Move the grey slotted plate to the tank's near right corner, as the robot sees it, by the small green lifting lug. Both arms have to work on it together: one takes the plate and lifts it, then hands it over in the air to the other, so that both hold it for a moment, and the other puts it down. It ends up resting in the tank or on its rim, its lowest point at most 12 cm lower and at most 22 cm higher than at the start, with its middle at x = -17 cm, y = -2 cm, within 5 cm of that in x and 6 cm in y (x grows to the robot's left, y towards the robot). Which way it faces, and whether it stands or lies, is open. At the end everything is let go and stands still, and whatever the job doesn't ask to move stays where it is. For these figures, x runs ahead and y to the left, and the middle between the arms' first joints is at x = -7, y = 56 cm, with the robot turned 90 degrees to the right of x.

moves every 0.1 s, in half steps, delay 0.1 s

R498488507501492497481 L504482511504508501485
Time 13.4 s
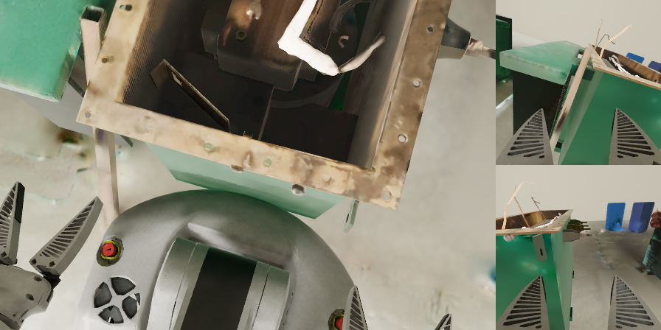C581 R552719237526535590596503471119e487679086 L434722274530534589593470480119e396680114

R498476513503486495481 L505464524509518501485
R495460525504478492475 L512440538513528502476e429554555
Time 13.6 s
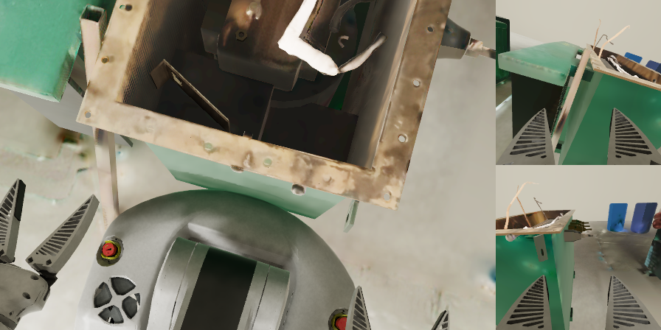C581 R552718237523534591597502475103e489681086 L433720275533533588593471476106e394682115

R495450531503472491486 L516426545516532503485e409564578
R494444533503470491476 L522422550519536507476
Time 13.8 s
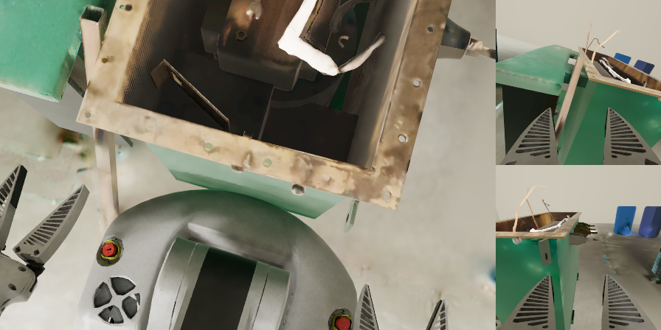C581 R552714240516533593599500483086e493686088 L433714279541530586590472466089e388687121

R492442534505470490485 L520422550518536505485
R492442536505472490476e601568536 L520424552516536505477
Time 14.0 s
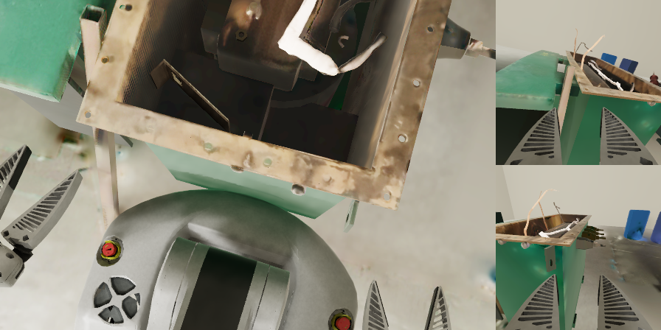C581 R552709242507532594600497493069e501694091 L435706283551526582586477454072e380693130

R494446535505472490485e616560542 L525426553517536507486
R492448536503470489480 L532432555516536512480
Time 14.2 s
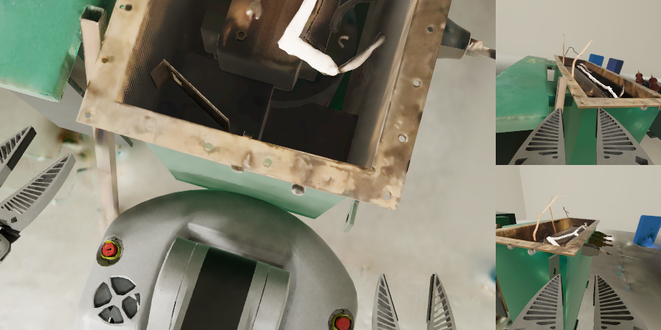C581 R551704246499530595600494503052e511700094 L437699288561523576580481443056e372699142

R493448538503470489489 L536438556514536517488e410490656
R491450538500472487494 L542448554510532520494e418472655
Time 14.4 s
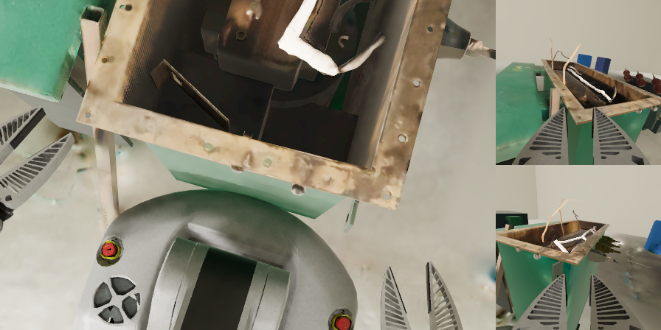C581 R550699249490530595599490513039e523705100 L440694293569522569572487432042e364700156

R491454538500474485500 L545456551509528522500
R494466529499482490500e595498544 L535470533505520517500
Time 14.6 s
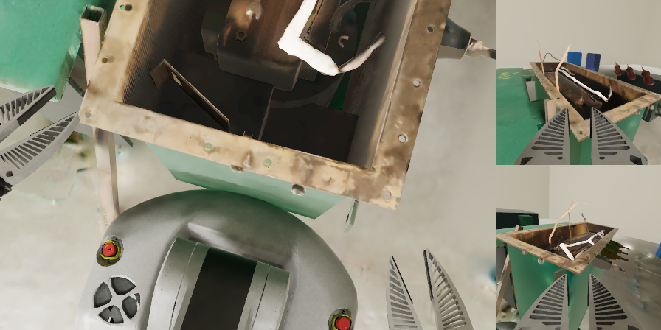C581 R549694252482531593596486523035e535708106 L445689298574525562566493425038e357697171

R494468529496484489500e597488549 L537478532506516519500
R492470534493482485500 L552484538503520524500
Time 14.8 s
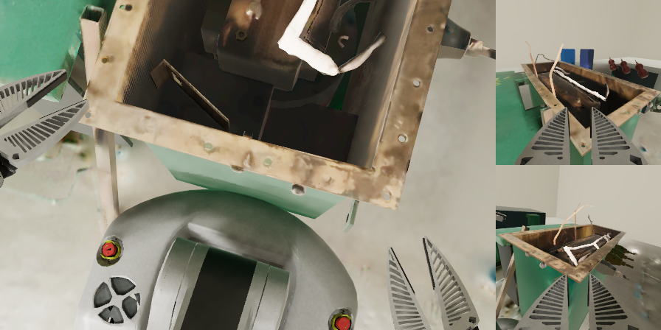C581 R548691255477532592594484529035e545708111 L448687301577528558561499420038e352693182

R492472530496484489500 L538482534504514520500
R491472532494486487500 L537482537505512522500
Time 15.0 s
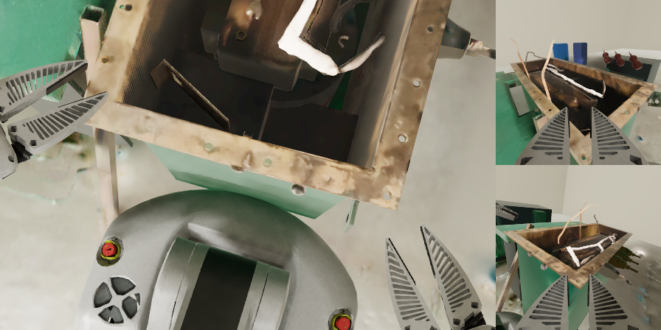C581 R547689258473535590592480535035e555706118 L454686304578534553555503417038e350688193

R485472538491482484500 L551494536502516527500e484402603
R491476532493488485500 L533486534505512522500e486410578
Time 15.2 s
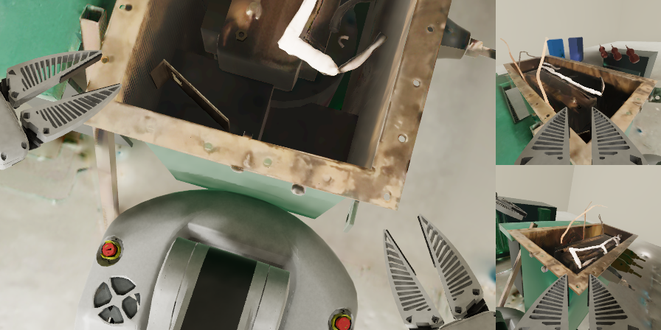C581 R546687261470539587589478541035e563703124 L459687306578540548550507414038e349681201

R489476533491488484500 L528484537509512522500
R481476541488486481500e593408578 L544496534506516527500
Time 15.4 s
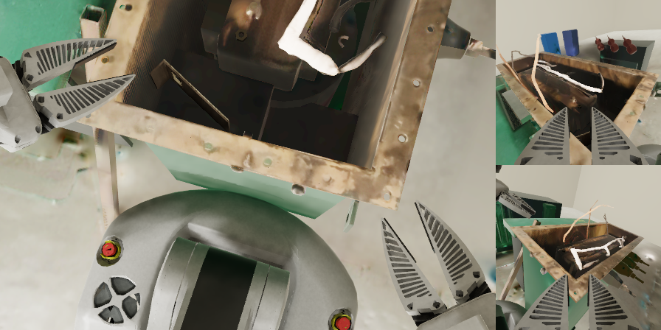C581 R544685264468543584586475545035e572698131 L462687309577545545545512412038e348672210

R488470548487488477500e594384580 L542488539511518530500
R490476547487490477500 L531476545516518531500
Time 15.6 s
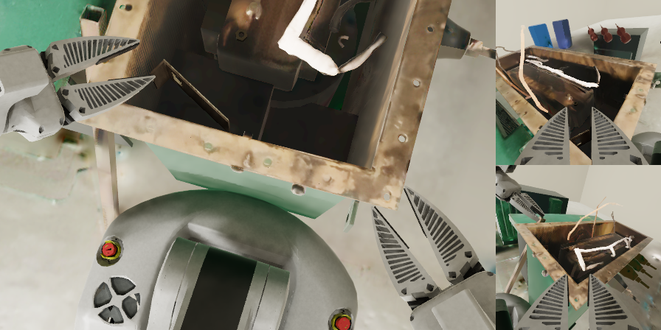C581 R541683268466549580582473551035e580689138 L468691311575553540537515409038e349662218

R494476542489492478500 L525476540517520528500
R497472539492494480500 L521466542519520528500e539462572
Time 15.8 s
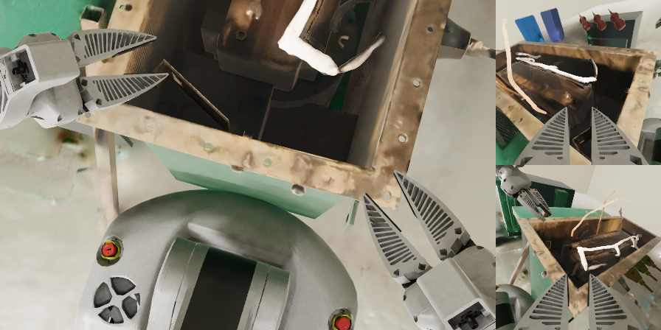C581 R539683272466556576578471556035e587678145 L471694313571561535528521406038e352653226

R499472536495494483500 L523468535520520525500e539480565
R501468535497494484500 L530482522516522524500
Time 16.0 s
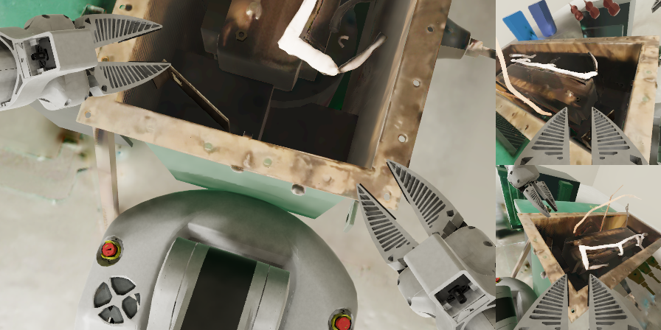C581 R537683275467561572574470560035e591667149 L472694316567566534519529406038e355649233

R499472532496494487500 L522494516516524524500
R506456534502496485500e511478576 L519492515518524524500
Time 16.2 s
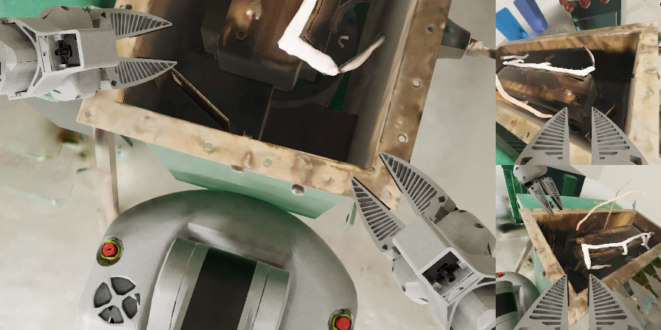C581 R536684277467565568572470563035e593658152 L474696318562572532508534406038e359647238

R496448535502492487500e502508602 L514504512516524524500
R482446537502488487500e497506606 L513508508516524524500
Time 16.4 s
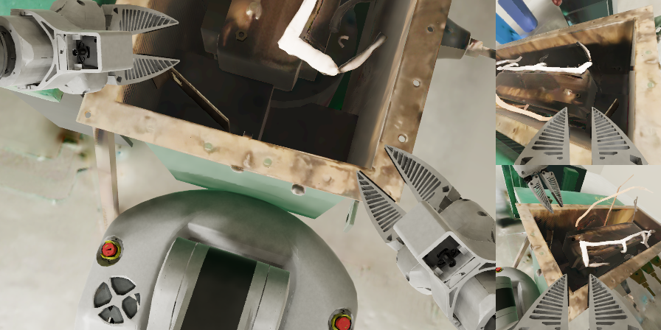C581 R537684279469568566570469564035e594656158 L475697319558576530497539408038e362645242

R478446538501488489500 L513514507514524525500
R483462534500488492500 L511520503510526526500
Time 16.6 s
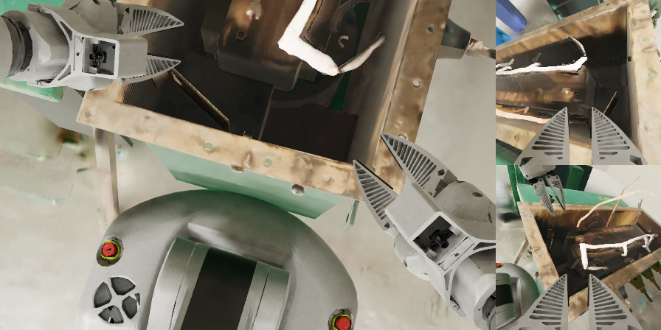C581 R536682282469570564566467568035e594657167 L476700319553580530486543411038e365644245

R482466537500482494500 L511522503508526527500
R481472539500476494500 L511524503509524529500e542462533
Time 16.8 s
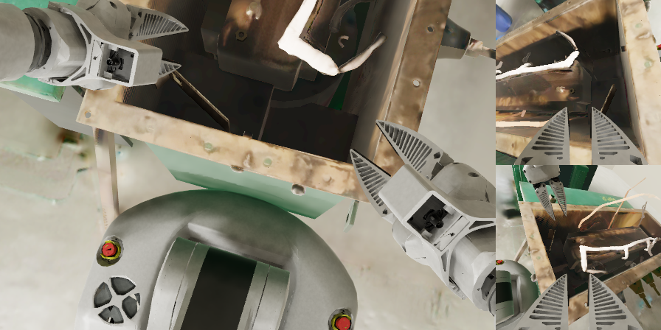C581 R534680285469572562561466571035e593656174 L476704319547584527473543414038e369642248

R484472536503472497500 L512530498504524528500e548458533
R487474531506470500500 L509518503503524529500
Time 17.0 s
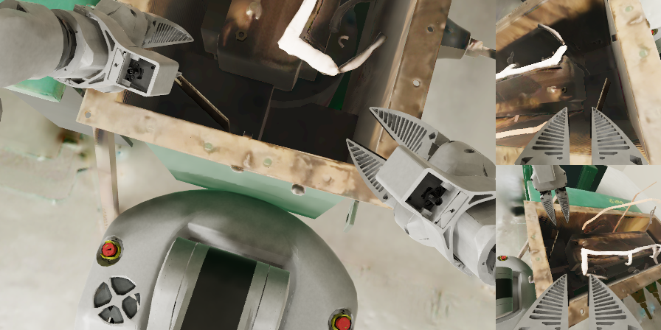C581 R533678288465573558554466577035e592655177 L476709318540588524462540417038e373639252

R494486523508470506500 L510528499497522530500
R497492516507472510500 L512540490492520530500
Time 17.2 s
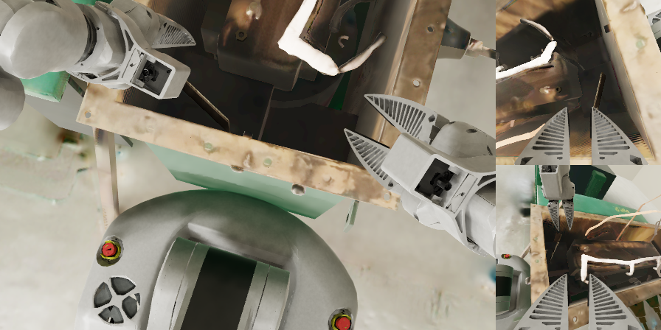C581 R532676291458572556546464581035e592655178 L476713318532593521451535420038e378636255

R501504510507476508500 L510532493492516528500
R500506508506478506500 L510520497492514521500
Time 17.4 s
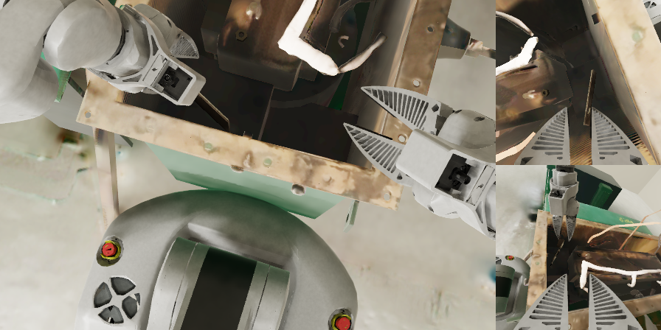C581 R531675293450569553539463584035e592656177 L476720316522596515443525422038e386632259

R502506506504482507500 L511510501495512516500
R499504504501490504500 L508502500497506509500
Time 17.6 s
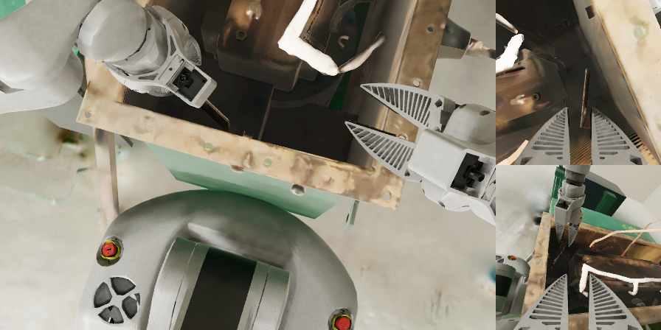C581 R531675293445566551534462586035e592657177 L476723315516598511438518424038e392627260

R499504503501492504500 L508502498499506509500e539466503
R497502503503490503500 L505512496497506509500e540470502
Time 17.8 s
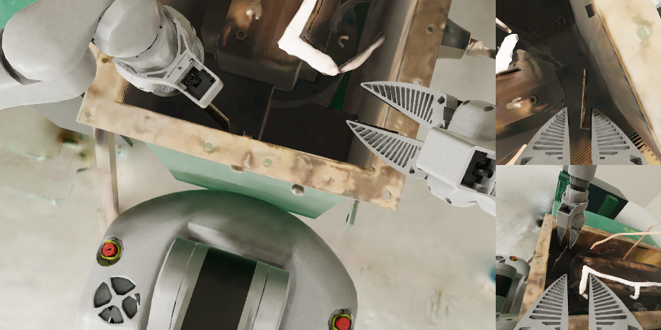C581 R531675294443565549532462587035e592658178 L477724315512599509436515425038e397624261

R499502503503490503500 L509504501498506507500
R499504503501492502500e501494502 L506504500498504507500
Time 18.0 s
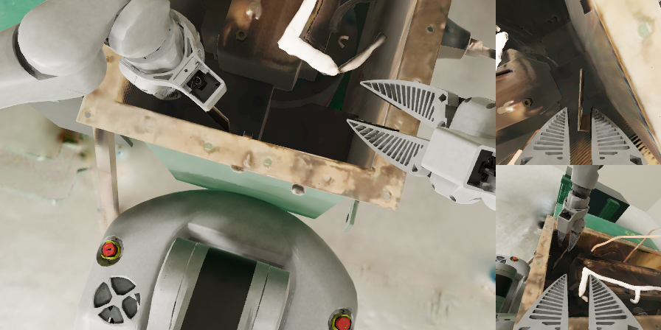C581 R531675294440564548530462587035e591659178 L477725314509599508434512426038e400622261

R499504503501494502500e502492499 L503510495496504508500
R502488506505496503500 L503510497495504506500e535474498
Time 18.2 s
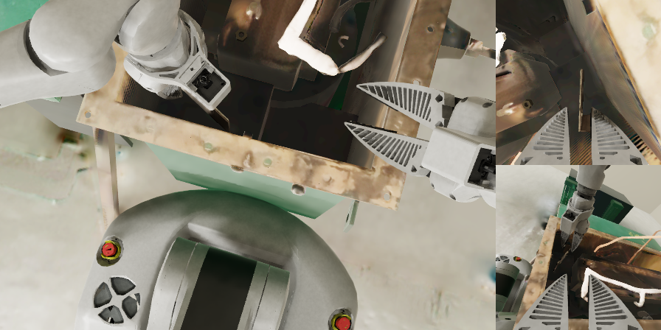C581 R531677294438564546528463589035e591659178 L477726314507600506433509426038e403621262

R501494504503496503500 L503508497497504505500e536470495
R501500502501494502500 L506496506501504504500
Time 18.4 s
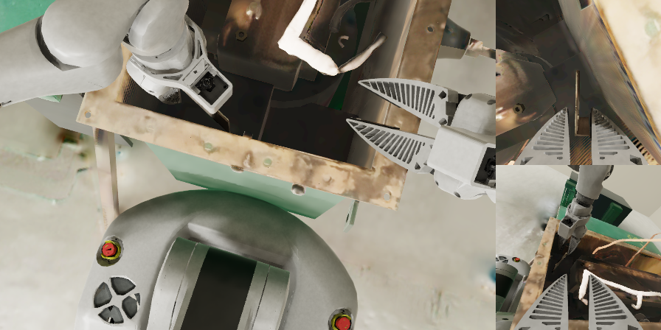C581 R531675294437562547527461588035e591658179 L476729313504600504432506427038e406619262

L507498502499504504500
hold
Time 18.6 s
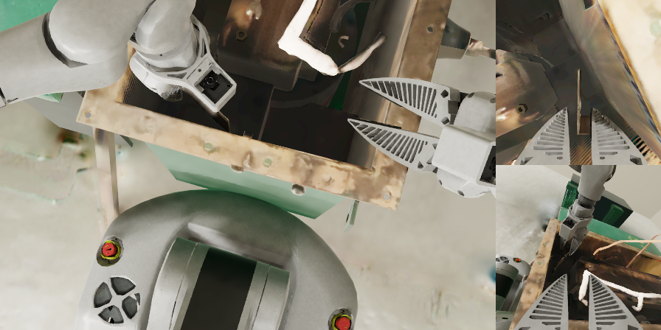C581 R531676294436562545526462589035e591659179 L477728314503600504431505427038e409618262

Le511486496
Le505488496
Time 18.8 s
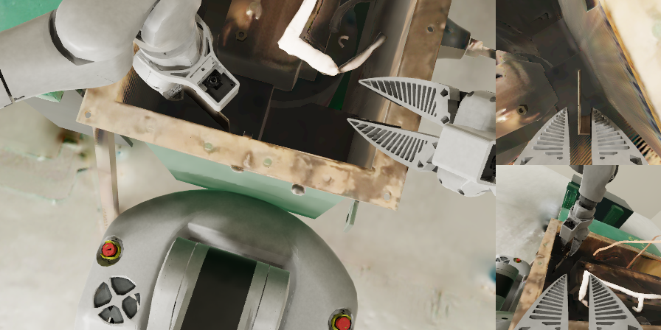C581 R531676294436562545525462589035e591659179 L477729313502600504431504428038e410617262

L506492505
hold
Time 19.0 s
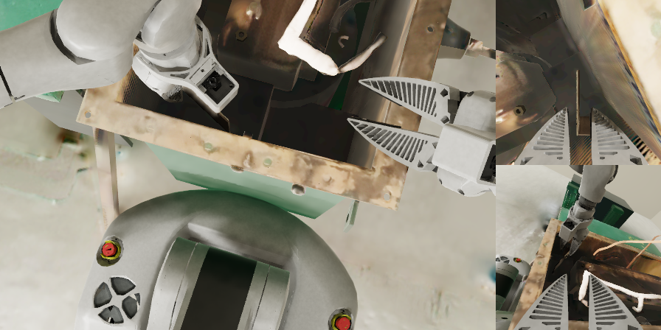C581 R531676294436562545525462589035e591659179 L477728314502600504431504428038e411616261

L497504497
L497504497
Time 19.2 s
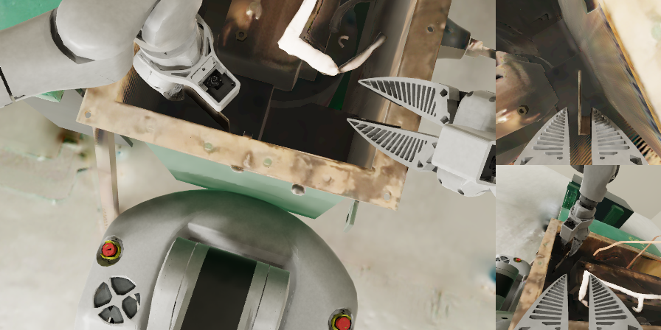C581 R531676294436562545525461589035e591659179 L478728314502600504431504428038e411616261

hold
hold
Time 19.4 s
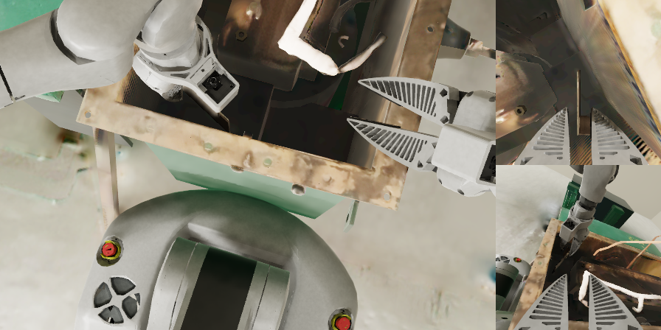C581 R531676294436562545525461589035e591659180 L477729314502600504431504428038e411616261

hold
L504520499494500500500
